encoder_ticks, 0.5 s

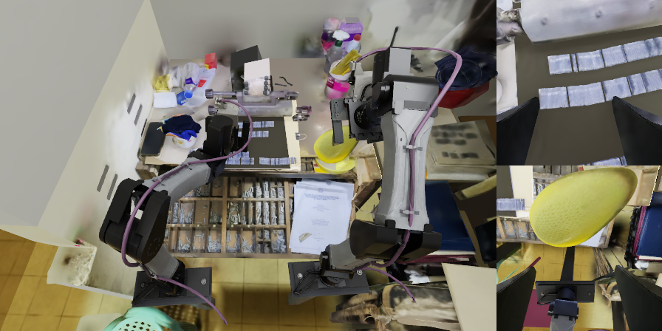R joints -10 86 111 -88 -5 -10, 273 -269 195, 47 0 -88, 2 -100 1, 87. L joints -28 94 56 13 -14 -5, 432 44 31, 89 -20 -41, -23 -97 -2, 82. Camera -118 6 745, 51 -2 -86, -5 -100 -1
1932,3022,3316,1043,1993,1934,87,1732,3114,2681,2196,1893,1988,82

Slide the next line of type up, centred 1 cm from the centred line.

1932,3022,3316,1043,1993,1934,87,1710,3155,2691,2177,1906,1984,83
